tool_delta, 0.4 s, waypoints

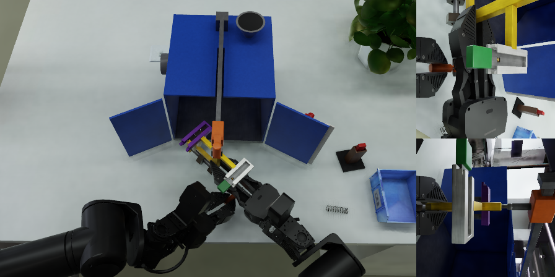R 9 771 331, -70 5 71, 72 0 70, 12. L 33 812 249, 53 66 53, 70 2 -72, 13. Camera 871, -1 89 46, 100 1 0

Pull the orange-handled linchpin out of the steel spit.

R500500500500500500488 L491500493500500500487
